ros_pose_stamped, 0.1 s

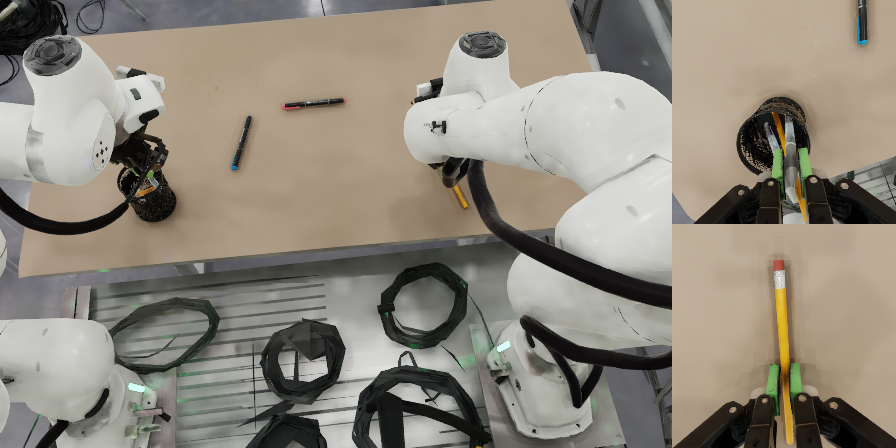R 356 -289 16, 0 0 -100, 24 -97 0, 7. L 341 273 138, 14 0 -99, -34 -94 -5, 10. Camera -238 -21 1001, 45 -3 -89, -11 -99 -2
right_pose: {position: {x: 0.3565, y: -0.2889, z: 0.0158}, orientation: {x: -0.993, y: -0.120, z: -0.001, w: 0.000}}
right_gripper: {position: 0.0067}
left_pose: {position: {x: 0.3409, y: 0.2727, z: 0.1380}, orientation: {x: -0.982, y: 0.176, z: -0.068, w: 0.013}}
left_gripper: {position: 0.0104}

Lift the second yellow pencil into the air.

right_pose: {position: {x: 0.3567, y: -0.2879, z: 0.0321}, orientation: {x: -0.993, y: -0.119, z: -0.001, w: 0.000}}
right_gripper: {position: 0.0000}
left_pose: {position: {x: 0.3410, y: 0.2704, z: 0.1342}, orientation: {x: -0.983, y: 0.172, z: -0.068, w: 0.012}}
left_gripper: {position: 0.0256}
